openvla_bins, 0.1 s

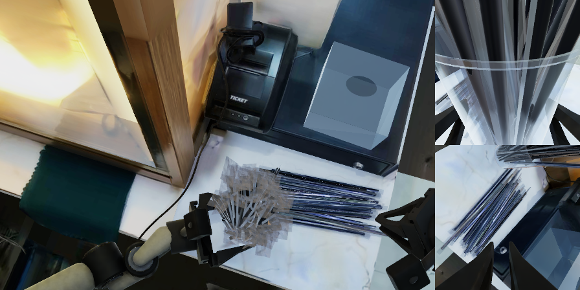R 252 116 794, -57 -1 82, -48 -81 -34, 14. L 48 139 936, 98 -16 14, 20 93 -30, 75. Camera 984, 0 -31 -95

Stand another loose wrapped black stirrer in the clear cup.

137 131 134 117 125 139 40 128 128 128 128 128 128 194
